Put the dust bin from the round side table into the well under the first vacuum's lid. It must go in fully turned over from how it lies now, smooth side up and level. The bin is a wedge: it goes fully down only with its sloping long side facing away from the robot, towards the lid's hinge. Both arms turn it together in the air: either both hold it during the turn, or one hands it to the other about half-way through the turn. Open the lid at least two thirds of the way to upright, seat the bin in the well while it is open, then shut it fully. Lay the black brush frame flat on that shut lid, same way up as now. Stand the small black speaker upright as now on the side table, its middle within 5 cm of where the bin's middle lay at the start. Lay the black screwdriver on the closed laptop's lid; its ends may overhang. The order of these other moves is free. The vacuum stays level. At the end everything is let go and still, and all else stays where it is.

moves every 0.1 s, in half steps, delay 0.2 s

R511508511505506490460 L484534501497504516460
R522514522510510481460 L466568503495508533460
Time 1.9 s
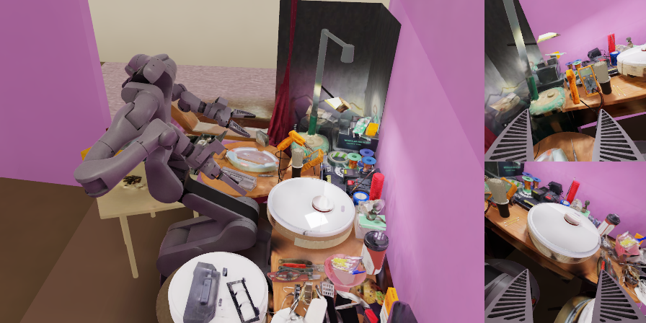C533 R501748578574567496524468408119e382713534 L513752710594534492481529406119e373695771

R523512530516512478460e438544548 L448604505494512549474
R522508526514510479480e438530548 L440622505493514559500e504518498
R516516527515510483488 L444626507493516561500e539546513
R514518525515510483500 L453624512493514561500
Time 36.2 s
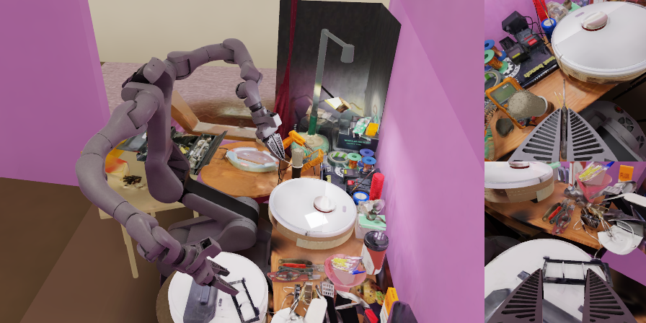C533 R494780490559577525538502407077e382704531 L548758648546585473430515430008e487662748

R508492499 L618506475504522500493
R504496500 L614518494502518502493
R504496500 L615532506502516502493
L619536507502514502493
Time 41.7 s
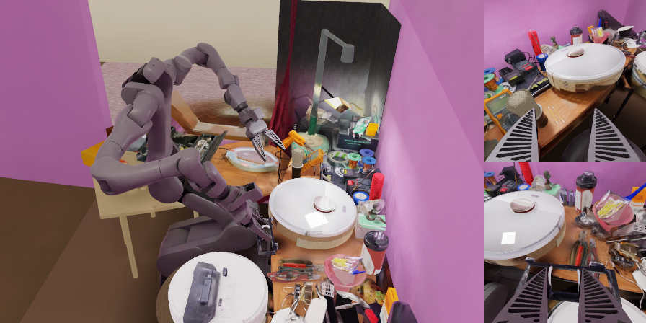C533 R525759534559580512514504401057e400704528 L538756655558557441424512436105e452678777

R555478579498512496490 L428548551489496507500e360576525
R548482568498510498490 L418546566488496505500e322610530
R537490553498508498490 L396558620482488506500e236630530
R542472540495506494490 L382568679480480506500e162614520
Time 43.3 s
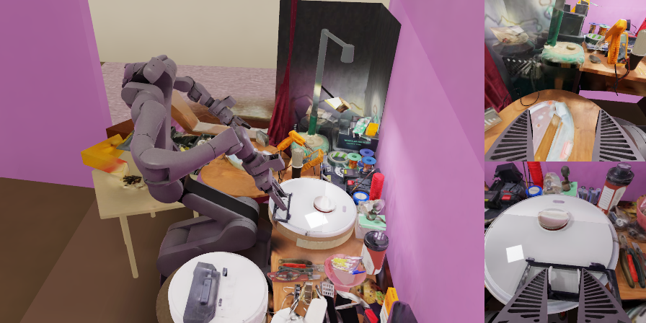C533 R543764577554584498492503400057e435696528 L509782745577563488494489401118e364701763

R565458548499504486490 L537538643502450522500
R563474549499502486490 L544536635502452518500
R541494536499500490490 L557538623501458516500
R524504526 L567540618501462514500
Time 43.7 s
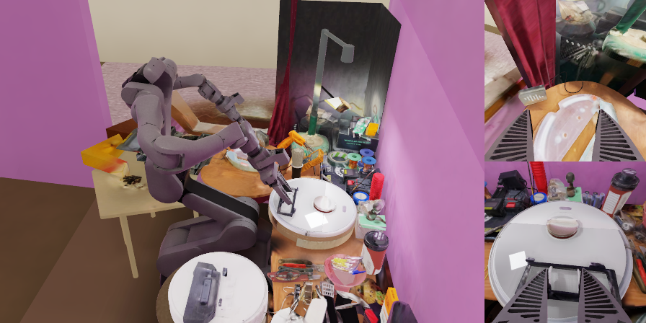C533 R550763585556583496488503401056e443687529 L513792776563576517534493406118e377714766

R517504515e519482508 L563530599503472510500
R511508511e517478507 L555518579503476508500
R515490509500498496519 L534506543500486502500
R511490507500498498519 L520494516498494498500
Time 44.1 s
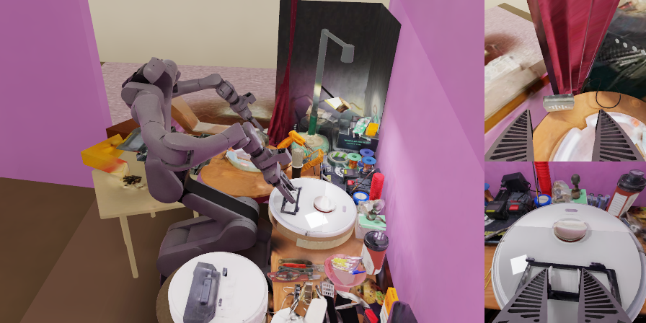C533 R553765589558581495488503401056e448685531 L522801797549581532555500416118e397722771

R509490505500498498516 L506498501
R509490505
R507490505
R506490503
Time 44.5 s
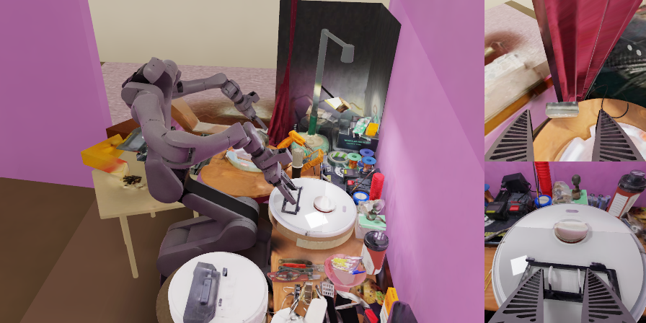C533 R554765590558581495488503401073e449683531 L525801800547582533558500418118e403722772

R506492503
R504496502e504488502
hold
R508490499
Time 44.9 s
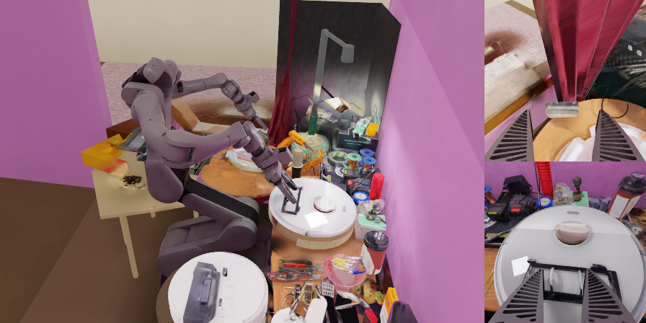C533 R554765590558581496489503401073e449683532 L525801800547582533558500419118e403722772

R504496500
hold
hold
hold
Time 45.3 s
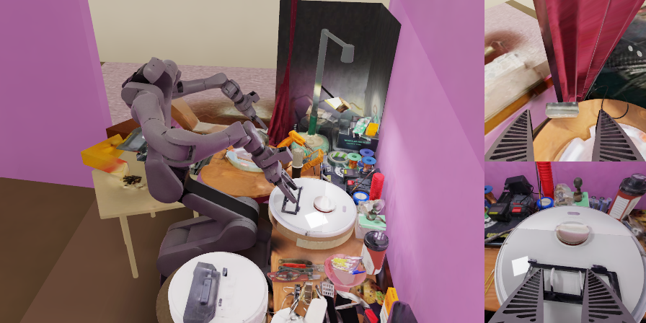C533 R554764590559581496489503401073e449682532 L525801800547582533558500419118e403722772

R492472501 L509530515500498500500
R484440501 L521562530500494500500
R468414505 L529570536
R460400506 L533560531
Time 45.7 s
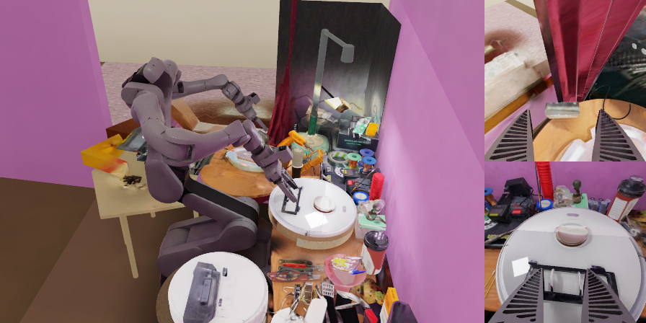C533 R554761590559581495488503401073e449680531 L526806802546582534559500419118e405723772

R466392505e469402495 L533554529
R476392506499500494500e468412499 L533554527
R491428507499498494500 L522528518502498498460
R500464504 L511502509502498498460
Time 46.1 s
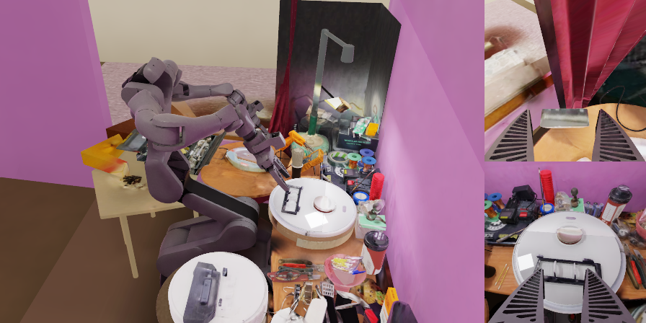C533 R545746590557582495488503401073e444667530 L531819807545582534560500420118e412724772

R496498502e496478502 L504496504502500500473
R494504503e498480504 L502500502500500500480
R500492502 L500500500500500500480
L498500500502502500480
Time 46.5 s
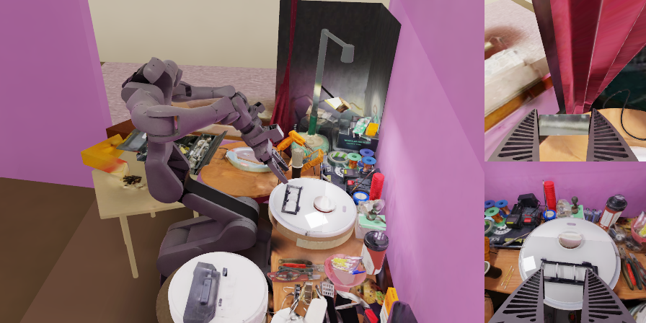C533 R544740591559581495489502401073e442661530 L534821809546582535561499421094e415725771

R496504500
R496504502
R496504502
hold
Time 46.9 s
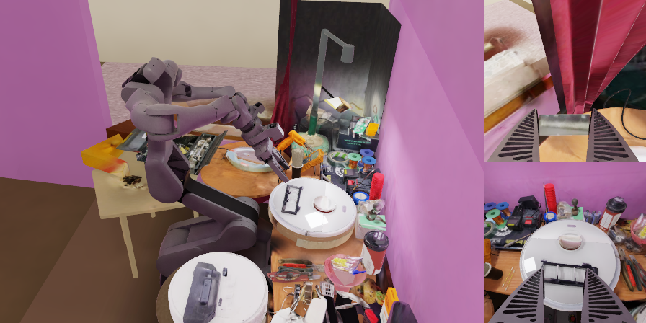C533 R544739591559580496489503401073e442660530 L533821809546582535561500421094e415725771

hold
hold
hold
L491470495
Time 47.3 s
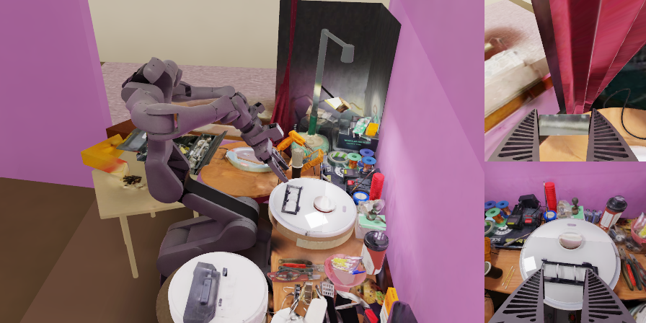C533 R544740591559581496489503401073e442659530 L533821809546581535561500420094e414725771

L483440487
L463430451498508502490
L451430424498514504490
L440458389500526504490
L436482367500534504490
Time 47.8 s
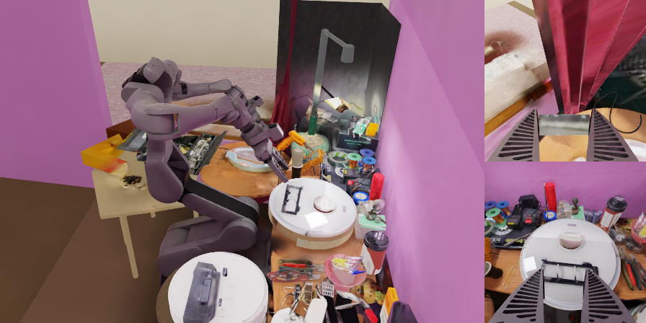C533 R544740591559581496489503401073e442659530 L530808804548581534559499419094e407723772

L429498354498536504490
L431498356498536504490
L435502357500536504490
L439502359500536504490
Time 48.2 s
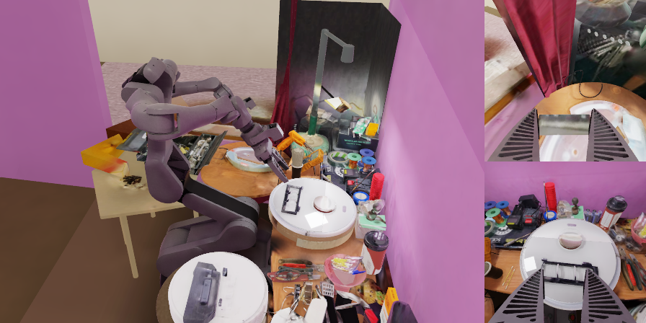C533 R544740591559581496489503401073e442659530 L520802778554581523540499409094e393720770

L443508357500534504490
L447510362500534504490
L454510364500534502490
L458512365500534502490
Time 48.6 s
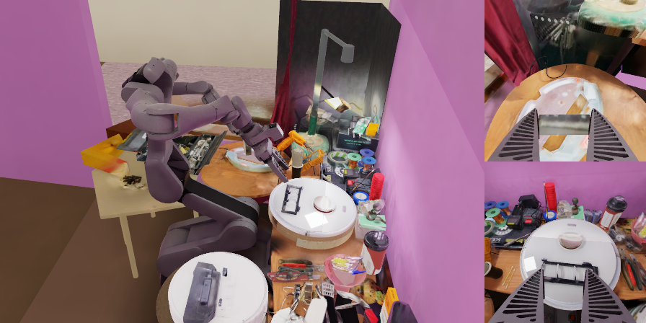C533 R544740591559581496489503401073e442659530 L510801750558581510517500402094e385717769

L462512363498534500490
L468512364500532500490
L472538388500526500490
L487560419502520500490
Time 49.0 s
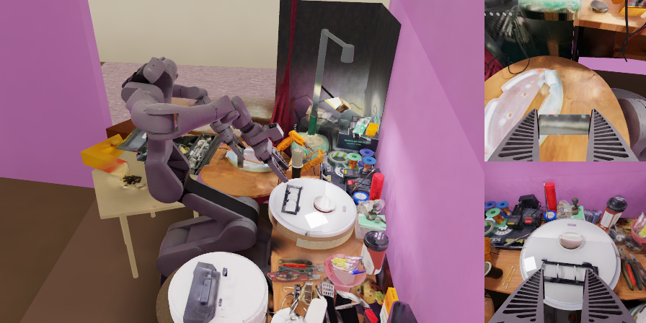C533 R544740591559581496489503401073e442659530 L503804726558581498497500400094e384715770

L494564458500510500490
L505554486
L504540498
L502530498
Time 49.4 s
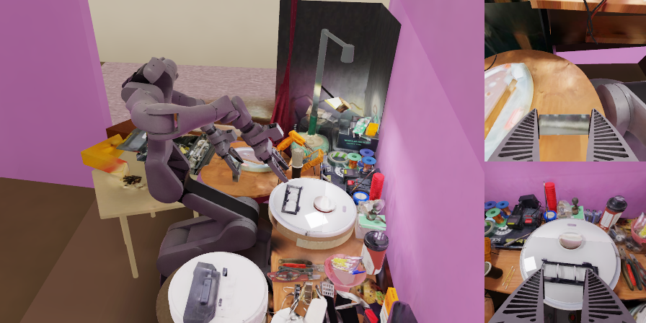C533 R544740591559581496489503401073e442659530 L498814707557582489482499402094e390719770

L502520500
L500516500
L500508500
L500504500
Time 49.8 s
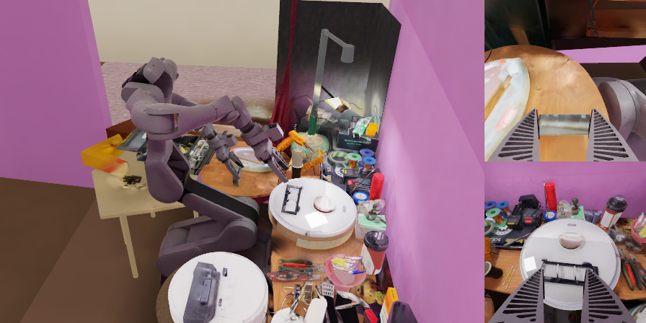C533 R544740591559581496489503401073e442659530 L499820707557581489483499402094e391721769

hold
hold
L498504502
hold
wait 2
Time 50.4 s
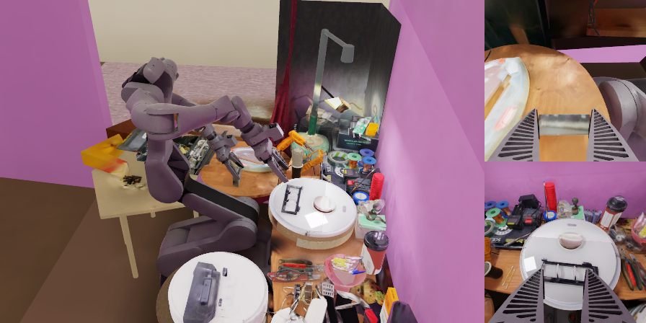C533 R544740591559581496489503401073e442659530 L499821707557582490483500402094e392722769

L500500500500500500524
L500500500500500500524
L500498500500500500520
hold
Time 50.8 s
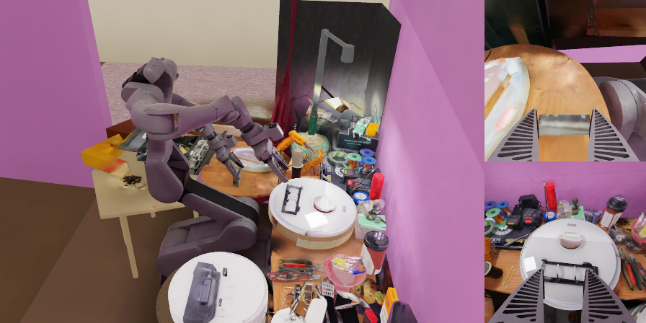C533 R544740591559581496489503401073e442659530 L499821707557582490483500402096e392722769

L492466501
L484436501
L464418501
L450412502
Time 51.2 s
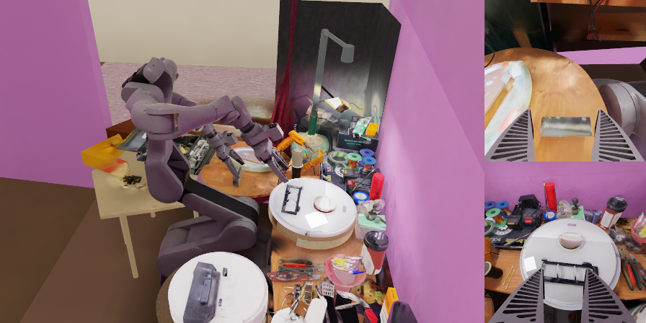C533 R544740591559581496489503401073e442659530 L499816708558581490483500401115e390720769

L444420501
L444432501
L462466499
L478494498
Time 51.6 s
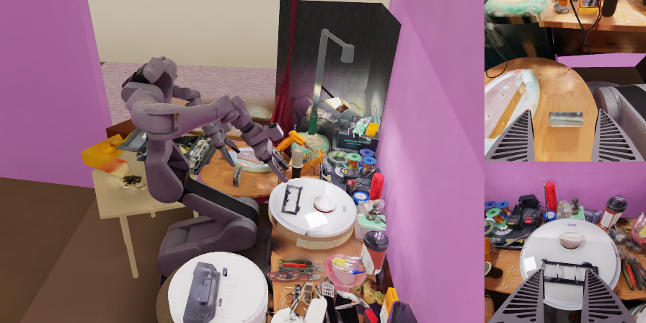C533 R544740591559581496489503401073e442659530 L494800709558581490483500401115e382712770

L490502499
L494502499
L496502500
L496502500
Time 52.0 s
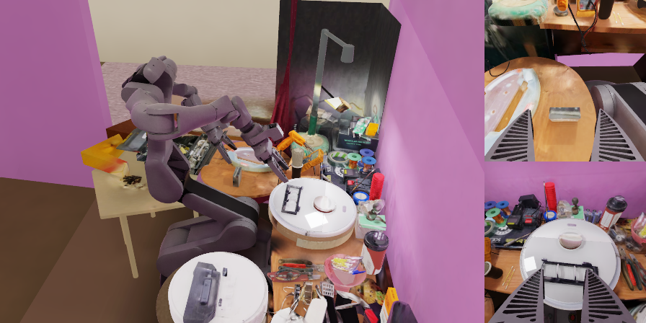C533 R544740591559581496489503401073e442659530 L490796709557581490483500402115e378709770

hold
hold
hold
hold
hold
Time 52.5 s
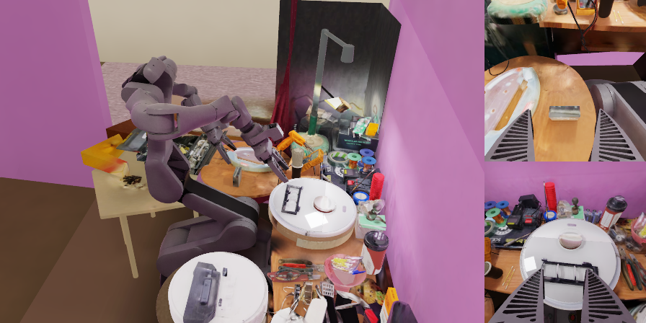C533 R544740591559581496489503401073e442659530 L489796709557582490483500402115e378709770

hold
hold
hold
hold
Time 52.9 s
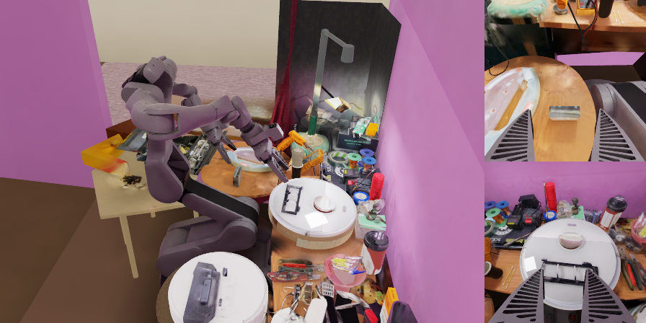C533 R544740591559581496489503401073e442659530 L489796709557582490483500402115e378709770

hold
hold
hold
hold
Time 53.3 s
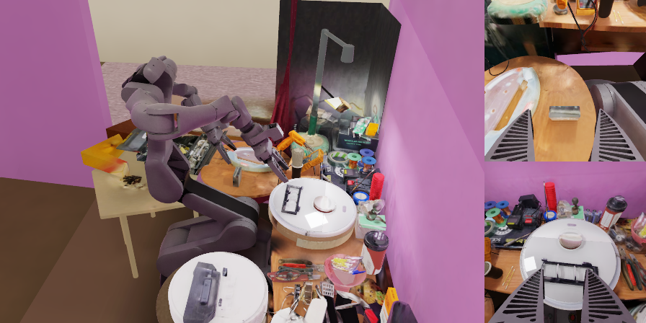C533 R544740591559581496489503401073e442659530 L489796709557582490483500402115e378709770

hold
hold
hold
hold
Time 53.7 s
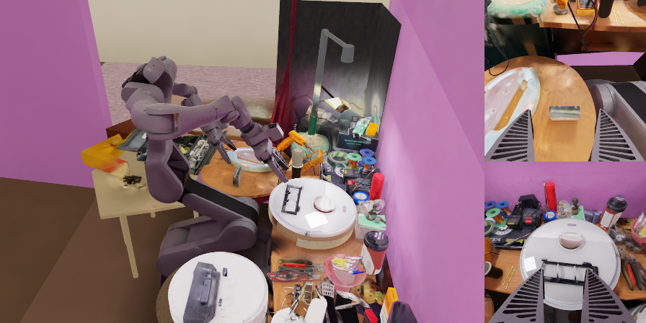C533 R544740591559581496489503401073e442659530 L489796709557582490483500402115e378709770

done
